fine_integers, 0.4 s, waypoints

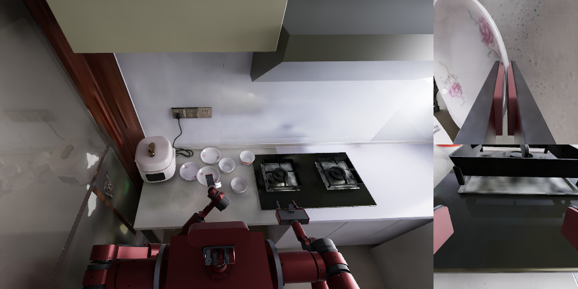R 385 -436 57, 92 -2 -40, -1 -100 2, 91. L 522 7 70, 61 0 -79, -78 -21 -60, 2. Camera -119 19 1201, 66 -4 -75, -5 -100 1
38519,-43628,5696,26039,11,17116,9148,52200,676,6975,-20558,16649,-7034,239

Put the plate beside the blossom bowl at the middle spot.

38426,-43727,5498,26043,25,17100,9148,51136,7295,7378,-17462,20723,-8293,0
